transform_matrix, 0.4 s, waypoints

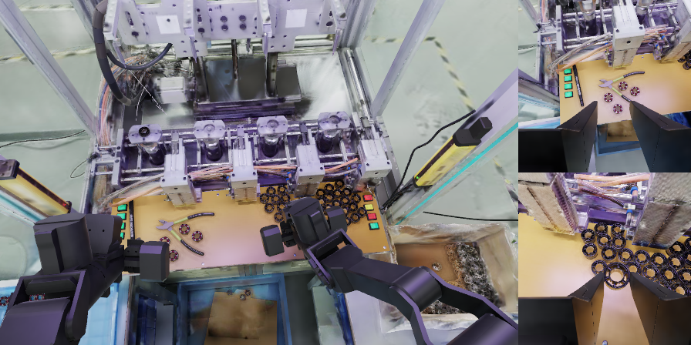R 397 -92 84, 65 14 -75, 20 -98 0, 20. L 330 240 233, 61 -8 -79, -14 -99 0, 31. Camera 149 22 832, 45 -5 -89, -9 -100 1
right matrix: 0.730 0.204 0.652 0.397 0.152 -0.979 0.136 -0.092 0.666 -0.001 -0.746 0.084; gripper: 0.020
left matrix: 0.783 -0.137 0.606 0.330 -0.111 -0.991 -0.081 0.240 0.612 -0.003 -0.791 0.233; gripper: 0.031

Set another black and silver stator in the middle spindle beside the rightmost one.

right matrix: 0.731 0.203 0.651 0.424 0.151 -0.979 0.135 -0.082 0.665 0.000 -0.747 0.188; gripper: 0.013
